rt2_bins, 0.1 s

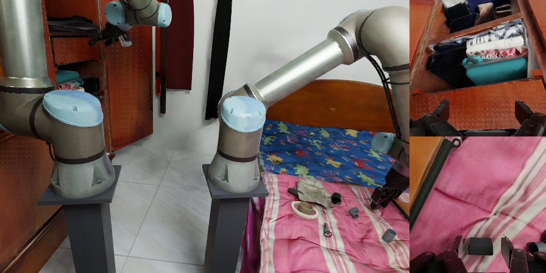R 46 -843 31, 14 7 -99, -17 98 4, 55. L 633 290 508, 46 68 -57, -83 56 0, 88. Camera -568 8 591, 90 -19 -40, -17 -98 8

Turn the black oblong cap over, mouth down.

0 127 128 128 132 105 128 98 128 128 128 128 128 128 1
